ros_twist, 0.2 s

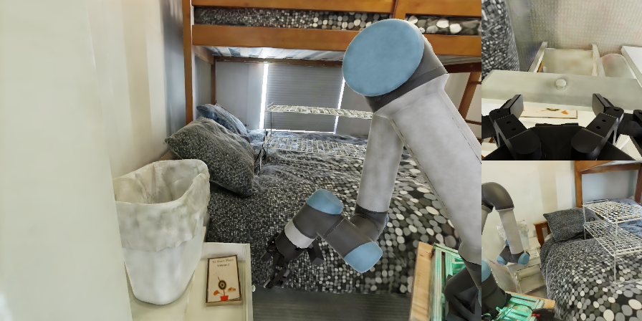R 459 163 -56, 41 21 -89, -64 76 -12, 85. Camera 182 630 475, 60 -73 -33, -76 -65 3

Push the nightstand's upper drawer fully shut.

twist: {linear: {x: 0.004, y: -0.006, z: -0.062}, angular: {x: 0.21, y: 0.01, z: -0.01}}
gripper: {position: 0.085}
